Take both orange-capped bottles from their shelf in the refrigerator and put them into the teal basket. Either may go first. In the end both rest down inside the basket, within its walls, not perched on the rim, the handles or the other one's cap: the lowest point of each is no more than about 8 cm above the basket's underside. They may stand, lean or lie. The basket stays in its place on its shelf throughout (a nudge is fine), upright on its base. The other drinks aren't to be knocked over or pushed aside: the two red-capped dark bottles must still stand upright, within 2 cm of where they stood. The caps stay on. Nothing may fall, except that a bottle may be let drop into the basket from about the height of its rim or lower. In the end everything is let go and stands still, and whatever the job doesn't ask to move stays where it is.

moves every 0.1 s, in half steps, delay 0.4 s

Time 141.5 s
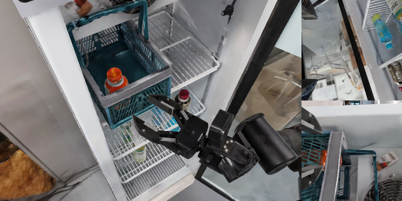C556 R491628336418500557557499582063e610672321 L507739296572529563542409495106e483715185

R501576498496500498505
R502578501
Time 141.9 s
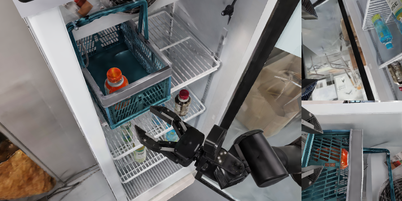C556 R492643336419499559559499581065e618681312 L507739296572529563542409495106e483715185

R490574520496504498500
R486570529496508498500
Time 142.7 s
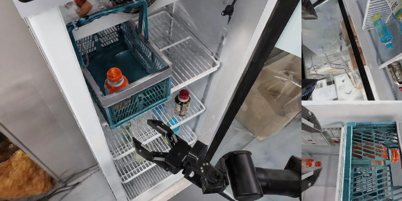C556 R489669343422500563563499578068e621691299 L507739296572529563542409495106e483715185

R472544549498510499500e452532488
R472546549497510501500
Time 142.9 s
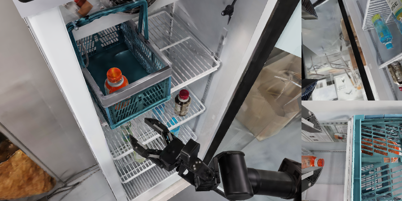C556 R486674347425500566566499575068e618694298 L507739296572529563542409495106e483715185

R473544551500510500500
R471546551498510499500
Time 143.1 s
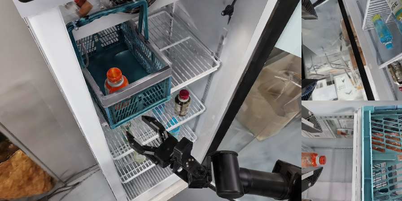C556 R484679352427500568568499573068e614697298 L507739296572529563542409495106e483715185

R470538552500508500500
R466534552500508500500
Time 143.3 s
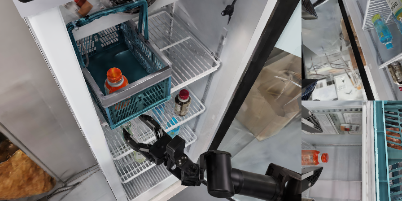C556 R481682356429500570570499571068e610700297 L507739296572529563542409495106e483715185

R469528551500508500500
R470518543
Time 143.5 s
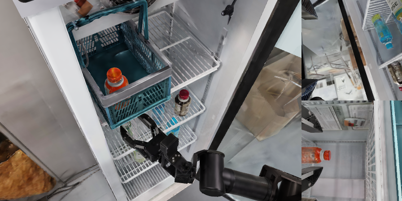C556 R478688362432500573573499568068e604702296 L507739296572529563542409495106e483715185

R478514536
R488506521
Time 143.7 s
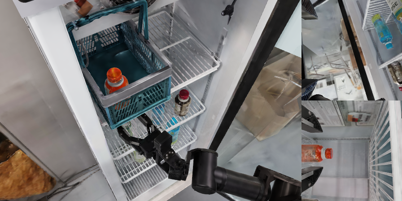C556 R475691367434500575575499566068e599703296 L507739296572529563542409495106e483715185

R488504516
R485500517
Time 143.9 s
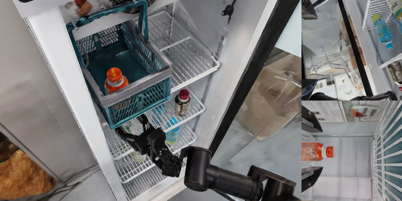C556 R471694371435500576576499565068e595704297 L507739296572529563542409495106e483715185

R486500520
R490500517e479502499
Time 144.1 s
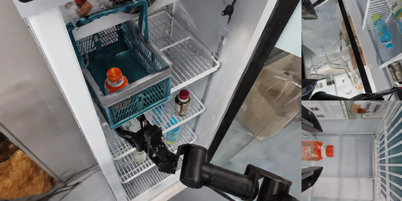C556 R470695374436500576576499564068e592704298 L507739296572529563542409495106e483715185

R490502515e481504498
R493502514
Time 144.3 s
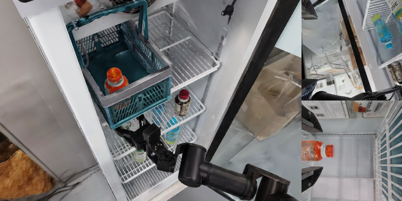C556 R468695376436500576576499564068e591704298 L507739296572529563542409495106e483715185

R493502514500502500500
R491498514
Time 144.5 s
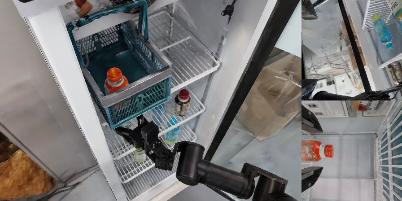C556 R467695377435500576576499565068e589704299 L507739296572529563542409495106e483715185

R494498508
R498498504
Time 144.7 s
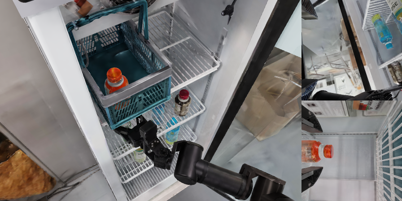C556 R466696378435500576576499565068e587704298 L507739296572529563542409495106e483715185

hold
hold
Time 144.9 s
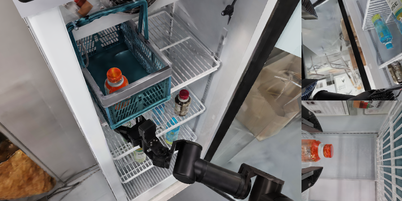C556 R465696380436500577577499564068e586704299 L507739296572529563542409495106e483715185

R485498522
R470498539
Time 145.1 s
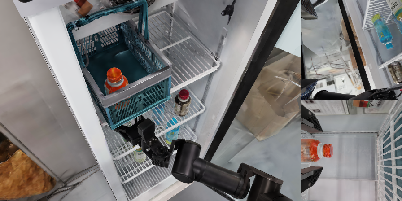C556 R465696380436500577577499564068e585704299 L507739296572529563542409495106e483715185

R463496549
R466498548497502501500
R481498531
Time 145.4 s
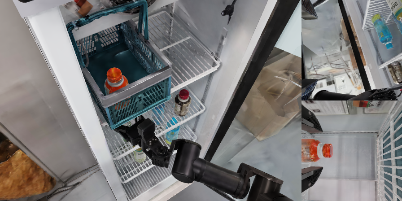C556 R464696381436500577577499564068e584704299 L507739296572529563542409495106e483715185

R484498528
R482500529e478480523
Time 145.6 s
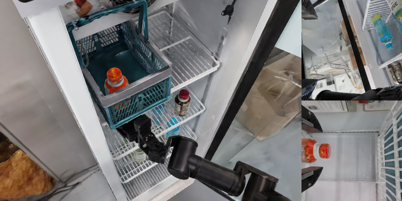C556 R461696385436500577577499564068e580703301 L507739296572529563542409495106e483715185

R480496528e477478524
R488498521
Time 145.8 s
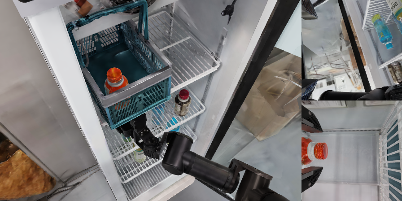C556 R458696389436500577577500564068e576702302 L507739296572529563542409495106e483715185

R490500517500500500483
R487500514500500500483
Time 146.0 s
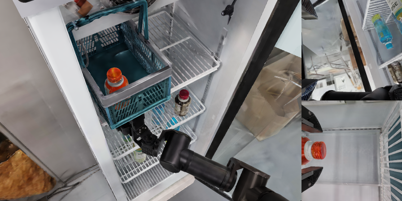C556 R456696391436501577577501564068e574700303 L507739296572529563542409495106e483715185

R490498511500500500486
R496498505500500500460e499488515
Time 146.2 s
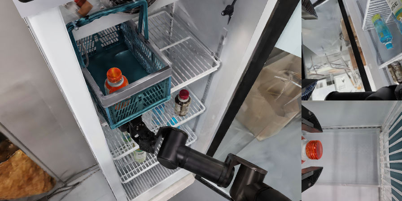C556 R454695394436500577577500564068e572698306 L507739296572529563542409495106e483715185

R499498502500500500460e506488516
R501498503502500501460
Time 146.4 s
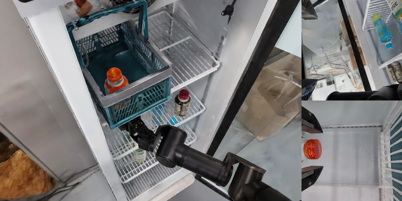C556 R453695395436501577577500564061e571698306 L507739296572529563542409495106e483715185

R501498503500502500463
R501490503500502500463
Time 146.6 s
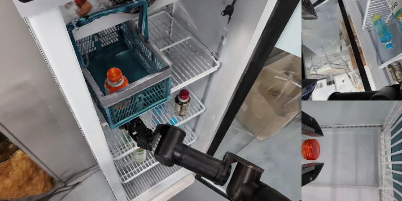C556 R452695396436501577577500564049e570697307 L507739296572529563542409495106e483715185

R501480503500500500463
R501480503e508488515
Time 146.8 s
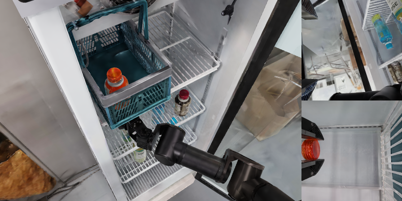C556 R452695396436500577577500564038e570696308 L507739296572529563542409495106e483715185

R501482503e505490513
R498486499
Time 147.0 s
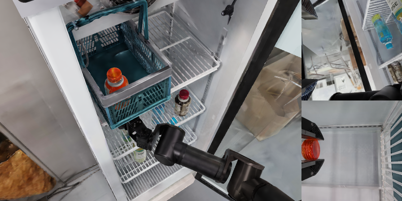C556 R452695396436501577577500564038e570696308 L507739296572529563542409495106e483715185

R498488499
R500488500
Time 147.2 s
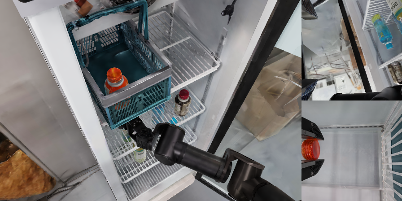C556 R452695396436502577577500564038e570695309 L507739296572529563542409495106e483715185

R500488500
R500492500
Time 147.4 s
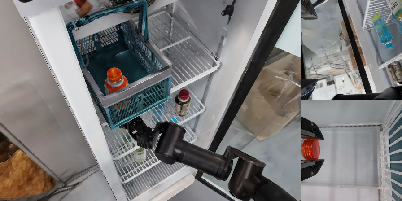C556 R452694396436502577577500564038e571695310 L507739296572529563542409495106e483715185

R500494500
hold
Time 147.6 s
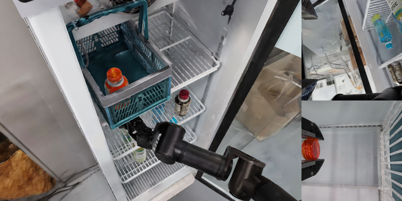C556 R452694396436502577577500564038e571694310 L507739296572529563542409495106e483715185

hold
hold
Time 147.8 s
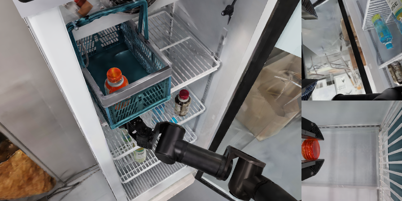C556 R452693396436501577577500564038e571694310 L507739296572529563542409495106e483715185

hold
R517500479
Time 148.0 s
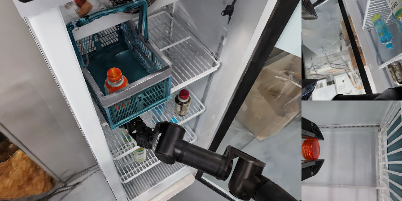C556 R452693396436501577577500564038e571694310 L507739296572529563542409495106e483715185

R533500458
R542504445
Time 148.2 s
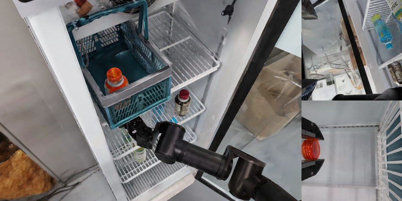C556 R452693396436501577577500564038e571694310 L507739296572529563542409495106e483715185

R541502442
R540500444
R540502444
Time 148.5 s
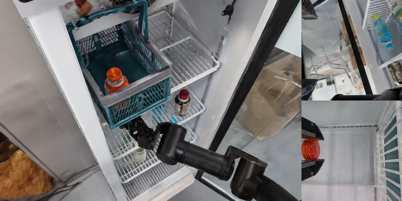C556 R454692395437500577577500563038e573695310 L507739296572529563542409495106e483715185

R540500444
R540498444
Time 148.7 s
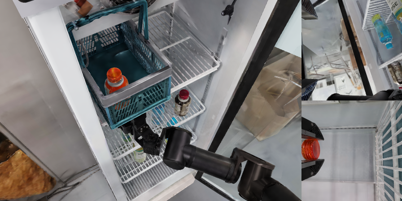C556 R459692389437500577577500563038e580697308 L507739296572529563542409495106e483715185

R539490443500496500490
R538484445
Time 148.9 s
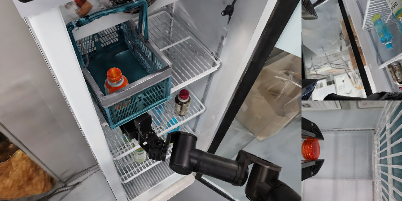C556 R464692383437500577577500563038e586698307 L507739296572529563542409495106e483715185

R536472448502494501490e546502482
R531466449502492501490e545498484
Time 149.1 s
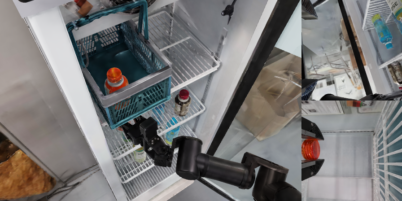C556 R468692378437500577577500563038e591699305 L507739296572529563542409495106e483715185

R532462453500492500490
R529460454500492500490
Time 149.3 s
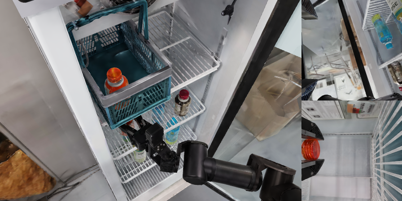C556 R472691372436501577577500564038e597699304 L507739296572529563542409495106e483715185

R529456454500492500490
R529458454500492500490
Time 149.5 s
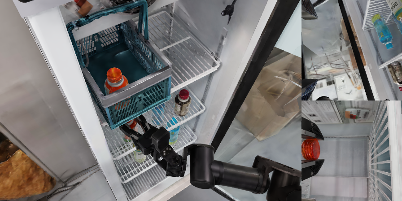C556 R474689368434500575575500566038e600699303 L507739296572529563542409495106e483715185

R529456454502492501490
R529460454502492501490
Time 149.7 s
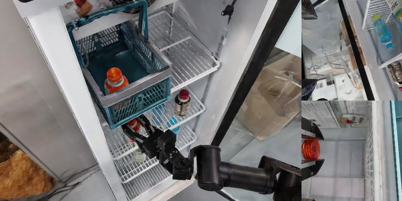C556 R478684362432500573573500568038e606697303 L507739296572529563542409495106e483715185

R529460454500492500490
R529458454500492500490
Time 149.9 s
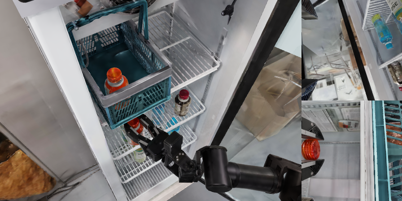C556 R481680357429501571571500571038e610695303 L507739296572529563542409495106e483715185

R531448450502490501490e538476496
R531444449500490500490e537472498
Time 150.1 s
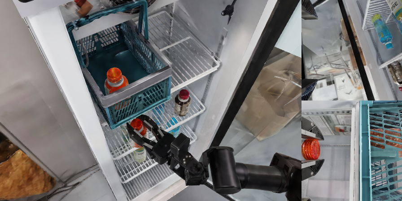C556 R484676353427500569569500573038e614693303 L507739296572529563542409495106e483715185

R526422455500490500490
R520402459502490501490
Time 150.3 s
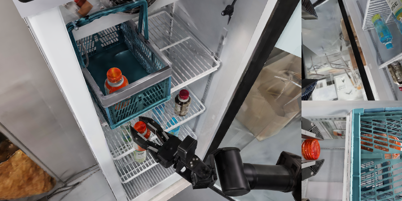C556 R487672348425500567567500575038e618690303 L507739296572529563542409495106e483715185

R509380476505492503490
R499378488505492503490
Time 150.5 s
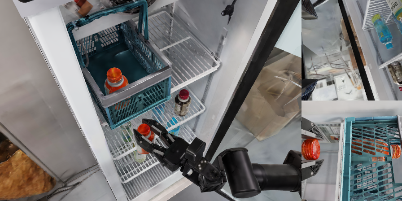C556 R490667343423501564564500577038e622687303 L507739296572529563542409495106e483715185

R496372500505494503490
R495374502505496503490
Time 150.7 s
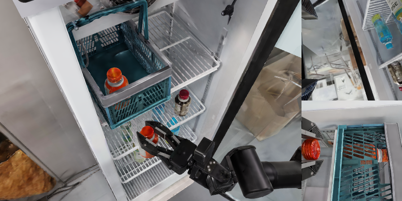C556 R492660338420502561561501580038e624683305 L507739296572529563542409495106e483715185

R498418508505498503490
R501466507
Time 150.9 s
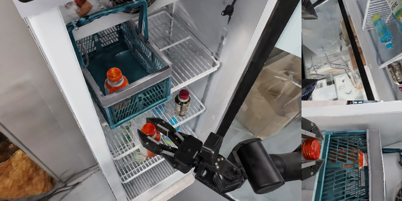C556 R492649335418502558558501582038e622679310 L507739296572529563542409495106e483715185

R500500504e493506501
R500500504e494508499
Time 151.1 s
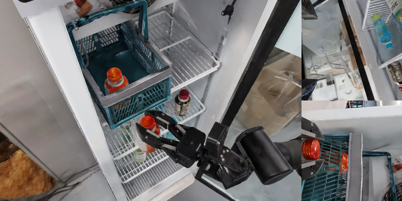C556 R492638334417502555555501583038e618674316 L507739296572529563542409495106e483715185

R500500504
R501502507
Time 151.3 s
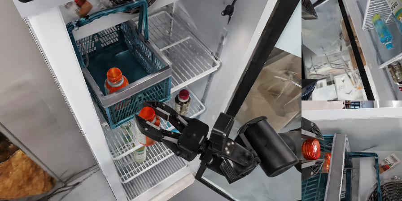C556 R492630334416500555555500584038e615671320 L507739296572529563542409495106e483715185

R500500504
hold
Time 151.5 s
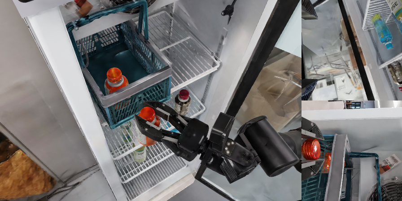C556 R492630334416500555555499584038e615671320 L507739296572529563542409495106e483715185

hold
hold
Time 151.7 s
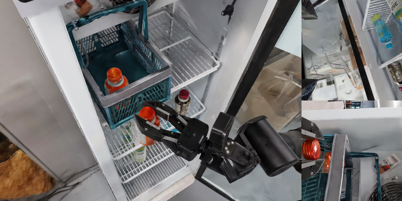C556 R492630334416500555555500584038e615671320 L507739296572529563542409495106e483715185

hold
R504454502500502500490
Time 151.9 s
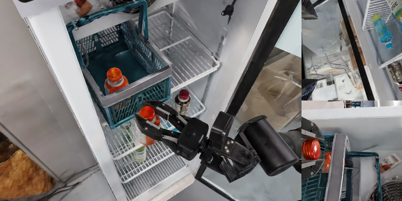C556 R492630335416500555555500584038e615671320 L507739296572529563542409495106e483715185

R508408506500504500490
R509378509503506504490
R509380509503506504490
R508382506
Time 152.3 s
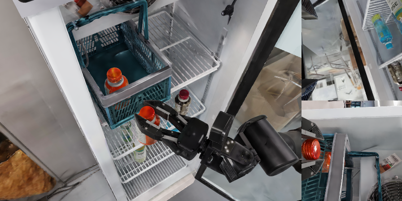C556 R492630335416500555555500584038e615671320 L507739296572529563542409495106e483715185

R510382507502504501490
R510384511502506501490
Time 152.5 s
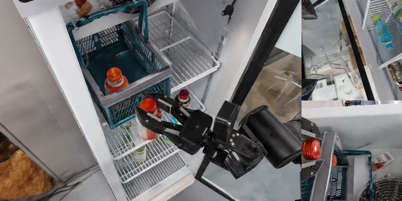C556 R493620336418502556557500583038e609664325 L507739296572529563542409495106e483715185

R507384512
R503400530502506501490e491414500
